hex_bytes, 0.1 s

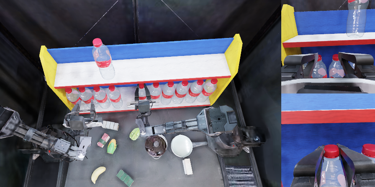R -8 768 387, -7 -20 98, 100 0 7, 18. L -246 714 280, -4 0 100, 100 4 4, 45. Camera 1038, -1 91 41, 100 1 0

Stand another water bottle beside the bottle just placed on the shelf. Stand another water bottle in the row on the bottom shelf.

7FA8037FF8008008004BA8A784880B7DD7FE80137C
